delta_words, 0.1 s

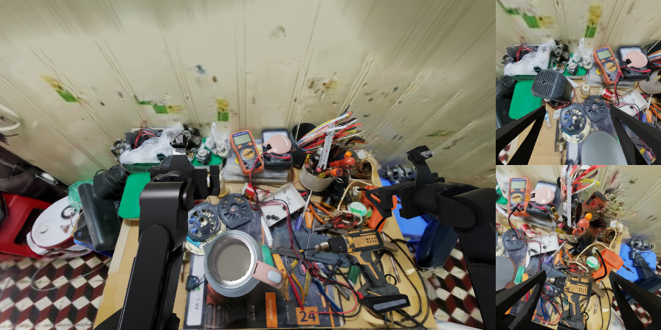R 343 450 193, -16 82 55, 96 1 27, 99. L -136 440 231, -1 74 67, 100 0 2, 99. Base. Camera 730, 0 86 50, 100 0 0

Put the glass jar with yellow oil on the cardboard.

R right 0 tipaway 0 L right 0 tipaway 0 close 2 B500500500
